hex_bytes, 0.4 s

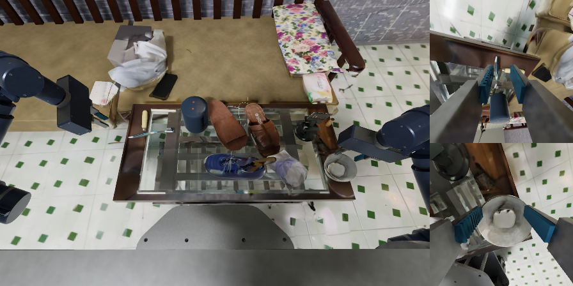R 462 655 292, 2 99 16, 93 4 -36, 60. L -391 602 399, 21 96 18, -27 -11 96, 24. Base. Head 0 63. Camera 751, 0 89 46, 100 0 0

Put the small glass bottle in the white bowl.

B3F7A08909D1AFD363763800800800800800800BDE800800803800800
